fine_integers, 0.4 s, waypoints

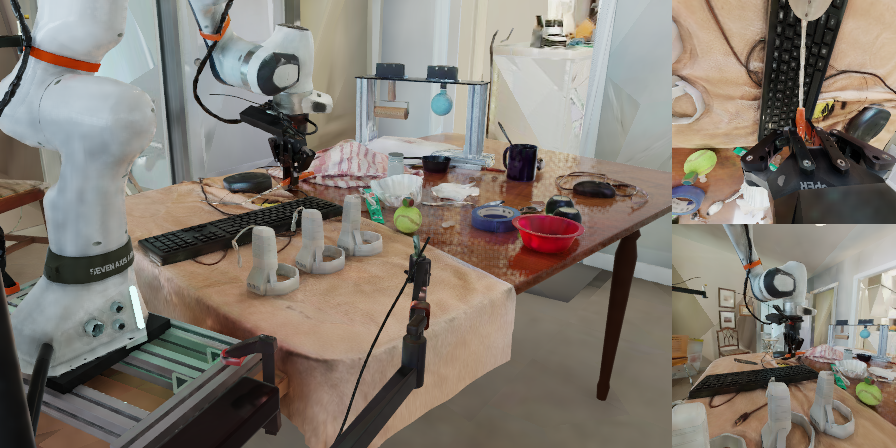R 581 17 111, 13 12 -98, 25 96 15, 18. Camera -578 -729 492, 83 45 -34, 48 -88 0
58124,1737,11081,3965,29929,2078,1816

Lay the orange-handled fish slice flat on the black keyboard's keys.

56956,2023,8505,5960,29967,2251,35
